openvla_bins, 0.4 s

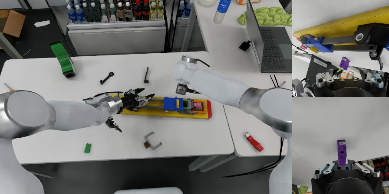R 203 -155 1007, 19 -26 95, -96 -27 12, 24. L 11 -24 915, 72 -34 61, -69 -39 61, 68. Camera 896, 0 -47 -88

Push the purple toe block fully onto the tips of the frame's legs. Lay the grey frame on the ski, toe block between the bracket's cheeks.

128 128 128 128 128 128 68 123 134 124 148 130 182 190
